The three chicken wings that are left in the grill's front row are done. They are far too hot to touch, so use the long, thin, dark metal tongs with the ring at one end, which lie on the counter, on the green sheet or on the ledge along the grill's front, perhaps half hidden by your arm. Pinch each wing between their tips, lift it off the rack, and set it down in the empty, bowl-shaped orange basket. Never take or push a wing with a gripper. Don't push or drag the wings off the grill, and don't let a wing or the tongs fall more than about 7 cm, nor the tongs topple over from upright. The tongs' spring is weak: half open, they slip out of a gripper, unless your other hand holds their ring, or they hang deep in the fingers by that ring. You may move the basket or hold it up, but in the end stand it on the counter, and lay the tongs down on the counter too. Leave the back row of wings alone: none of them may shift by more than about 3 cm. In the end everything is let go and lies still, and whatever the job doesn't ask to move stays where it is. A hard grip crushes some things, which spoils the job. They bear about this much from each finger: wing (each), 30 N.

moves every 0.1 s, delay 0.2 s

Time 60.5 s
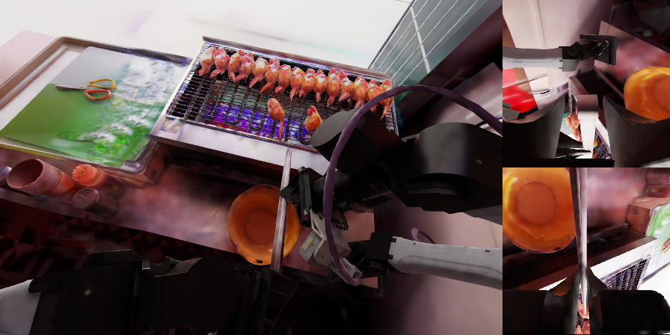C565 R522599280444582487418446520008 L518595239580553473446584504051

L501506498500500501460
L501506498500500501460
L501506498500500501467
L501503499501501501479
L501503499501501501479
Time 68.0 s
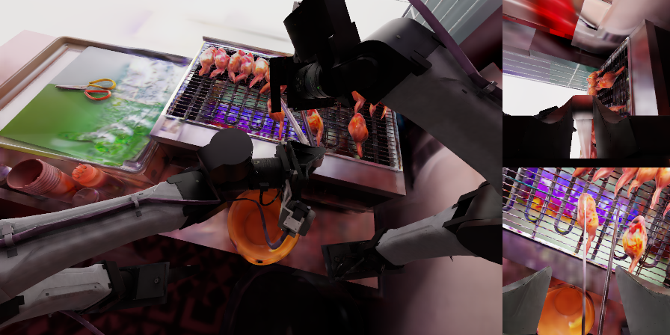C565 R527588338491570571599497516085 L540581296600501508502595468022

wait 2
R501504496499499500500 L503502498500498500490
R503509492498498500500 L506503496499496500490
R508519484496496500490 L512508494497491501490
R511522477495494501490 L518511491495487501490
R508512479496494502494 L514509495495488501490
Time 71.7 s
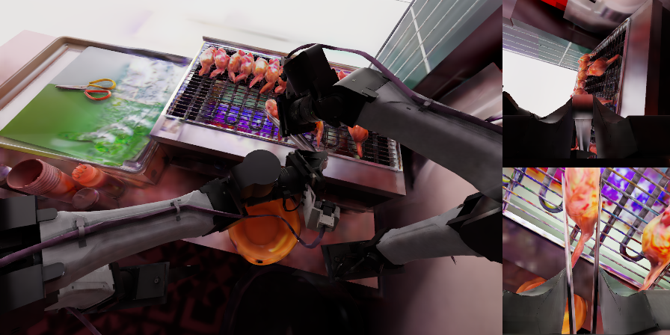C565 R530612335483581556596500529035 L546591300596505528507591459022

R504471499509500501490 L502487498503499500490
R504471499509500501490 L502487498503499500490
R504471499509500501490 L502487498503499500490
R504471500509500501490 L502487498503499500490
R504474500509500501490 L501488499503499499490
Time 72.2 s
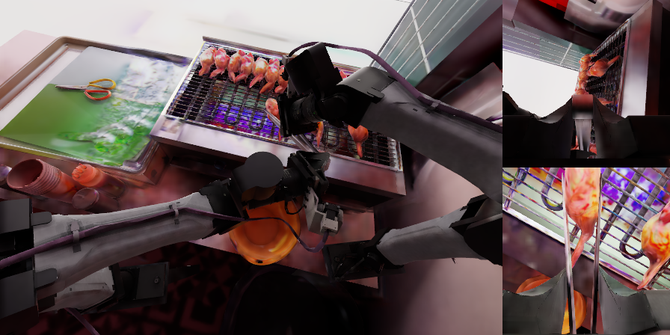C565 R530611334483581556596500529035 L547590300596505528507592460022

R503480501507500501490 L500493501
R501488502505499500490 L500497501
R499493502 L499501502
R498496502 L499503503497499500490
R498496502 L499503503497499500490
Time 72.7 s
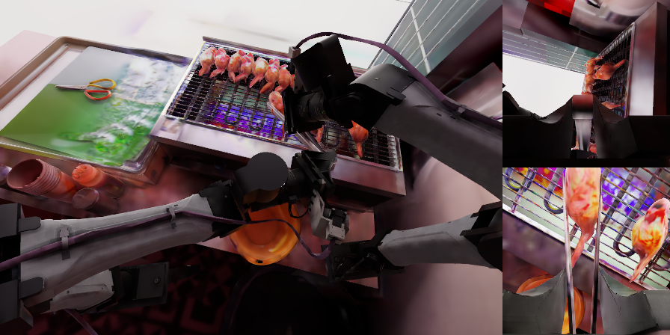C565 R531605334483577561596498529035 L548586298596503527507593465022

R499497502 L499503502
R499497502 L499504502
R499497501 L499504502
R500497501 L499505501
R500498501 L499505501
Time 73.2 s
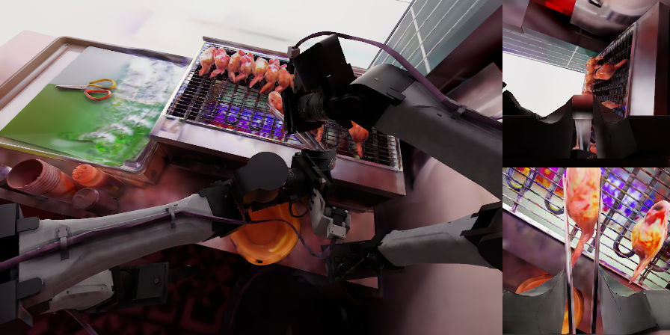C565 R531605334482577562595498530035 L548586298596503528508593465022

R500498501 L499505501
R500498501 L499505501
R500498501 L500505500
R500498501 L500505500
R500498501 L500505500
R500498501 L500505500
L500505500
L500505500
R499498493500500501490 L500504493499499501490
R498497485500499501490 L501503486499498501490
R497497470499497501490 L501502473499496501490
R497499458498496500490 L501504464498494501490
R498506454497496500490 L501509461498493502490
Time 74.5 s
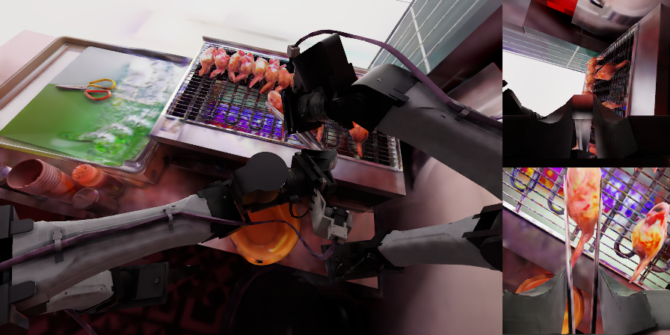C565 R530603333481575563595498532035 L548584297596502529509593464022

R497511454496496499490 L501513461497493503490
R497513453495496499490 L500515461497492503490
R497513453495496498490 L500514460497492503490
R497513452495497498490 L500515460497492503490
R497513453495497499490 L499515460497492503490
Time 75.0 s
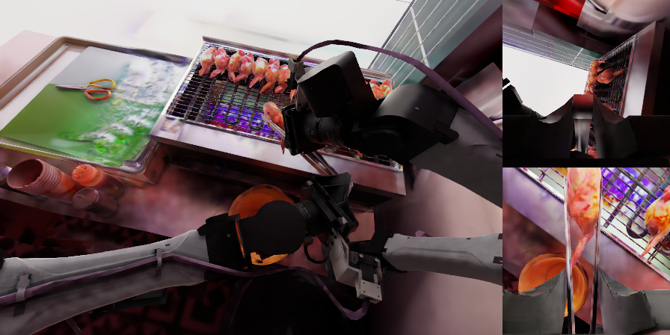C565 R528599316474574562591498541035 L549580281593499536514593466022

R497512453496497499490 L499514461497492503490
R497512453496497499490 L500513461497492503490
R498510454496497498490 L501511461497492503490
R499510455496497498490 L501511462497492502490
R499511455497497497490 L502512462497492502490
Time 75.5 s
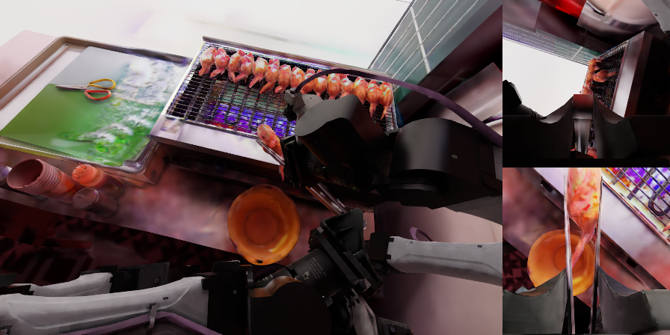C565 R526598297469575558588499548035 L550579264590500544517593466022

R499510456497497497490 L502513462498491502490
R499510457498497497490 L502512462498492502490
R498511457498497497490 L502513463498491502490
R498511457498496496490 L502513463498491501490
R499511464498497496490 L502513469498491501490
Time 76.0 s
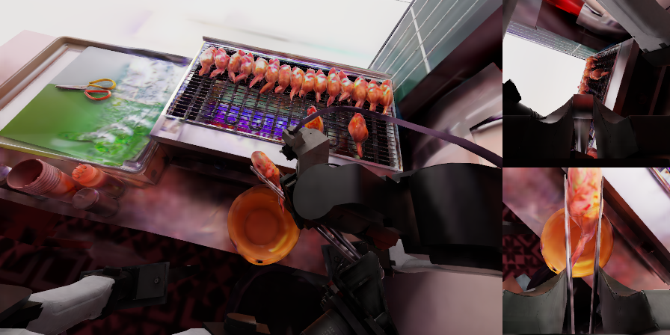C565 R524597278464576553583500556035 L550578248586501551519592466022

R499524473496494494490 L503521482495489499490
R499536479494492492490 L504529493493486496490
R502539485494493490490 L504531498492487496490
R504547489492493489490 L504536504491488494490
R505551493492491488490 L503537509489487492490
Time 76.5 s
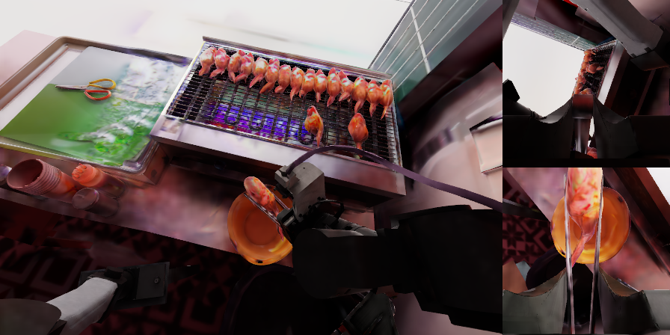C565 R523601265460579546577501564035 L552581239580502560523591465022

R507557495491490487490 L503540513488487491490
R508559496491491487490 L503541514488488490490
R509560497491492487490 L502543514489489490490
R509553497493494487490 L501539511490491491490
R509555498494497488490 L498542508491494492490
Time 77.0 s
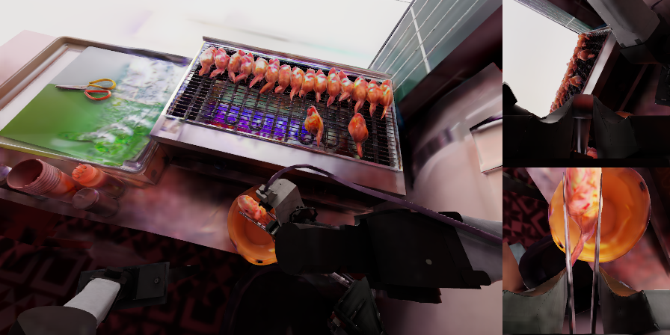C565 R522616263460585534568502573035 L553593242572503569533586462022

R508557499495499490490 L497547506493497493490
R510548500496501490490 L498541503495499495490
R511549499495502490490 L499543502495500496490
R510551500495502491490 L498546502496500497490
R511546500496503491490 L500541501496500497490
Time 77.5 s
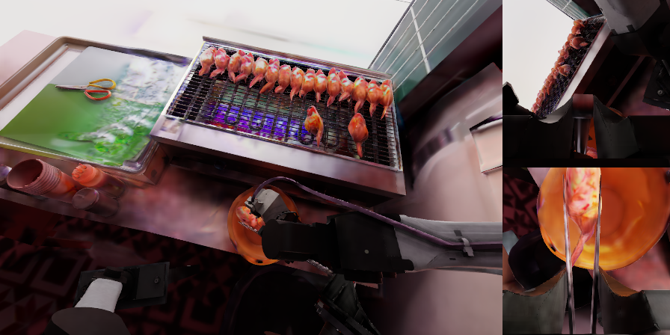C565 R522631263463589528563502578035 L552605246567503574542581459022

R513547499495504491490 L500542500496501497490
R512550500495504492490 L498544500496502497490
R513549500495504491490 L498544500496502497490
R516543498495504491490 L500537499496502497490
R516530498496504492490 L501526497497502498490
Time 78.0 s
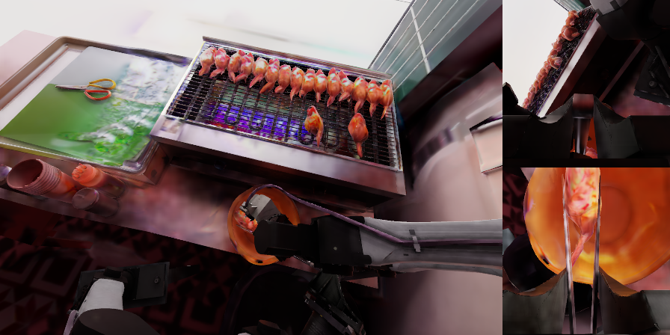C565 R520643263464590526562502578035 L551616247566503576545579458022

R516524498497504493490 L501520497497502499490
R516520499497504493490 L501517497498502499490
R516520499497504493490 L501516497498502498490
R516520499497504493533 L501516497498503499490
R516520499497504493533 L501517497498502499490
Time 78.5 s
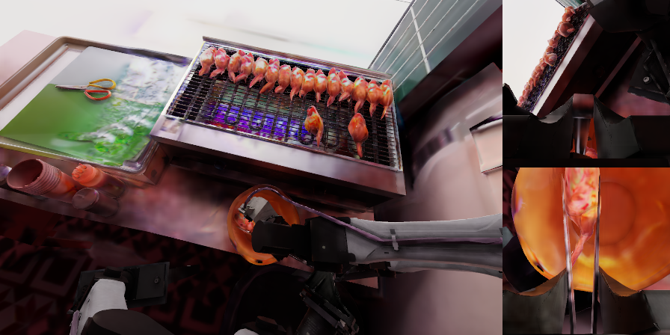C565 R520648263466591525562502578035 L550620248565503576546578457022

R515518499497504493527 L502514497498503499490
R518518498497503492500 L502500495502503501490
R517516497498501493500 L501489495503502500490
R512510497499500495500 L501490496503501501490
R507505498499500497500 L500492498503501502490
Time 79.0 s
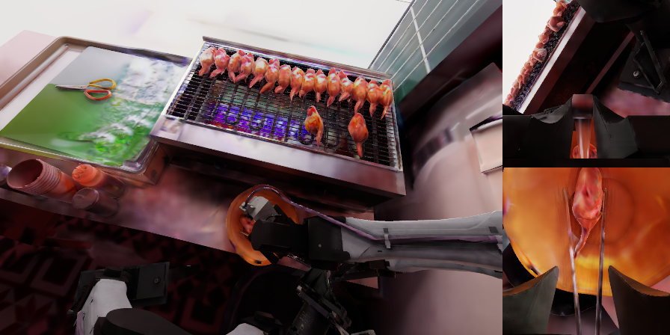C565 R522651263469592525565501576066 L551626248566505575547575453022

R506495497500500499500 L502485496504500503490
R507486496501500500500 L505479493504500503490
R509466493504501503505 L511461487505500504490
R507447493507502507505 L518440482505501502490
R499434493510505511507 L515425478505503499490
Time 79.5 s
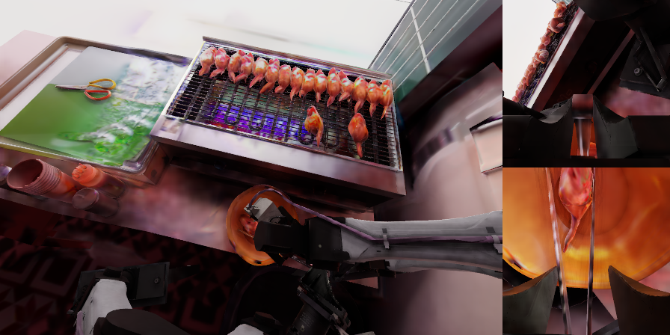C565 R529650262477594524566497575068 L551627247567507574540581456022

R489429496512508514500 L509418477506505498490
R481431499514515515500 L495424474507510499490
R476434501514520515500 L485433471509516501490
R471436504514524515500 L475441471510520503490
R469439506514526515500 L469451471511523506490
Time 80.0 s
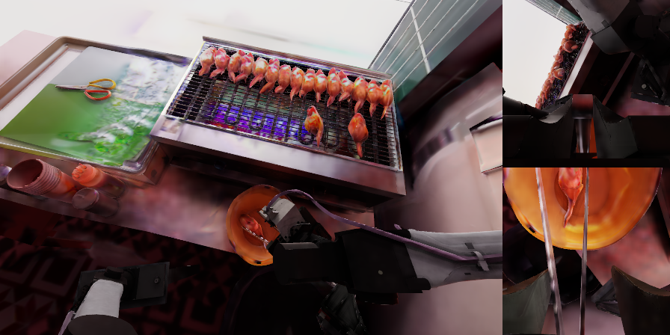C565 R532630258475590535571493570075 L554606239572504569534585459022

R470441509515527514505 L467455474512524507490
R470441510515527515505 L465456475512525506490
R477448520514525515500 L473460487510523504490
R485455529513523514500 L482466498509521503490
R499467538511517511500 L497479512506517501490
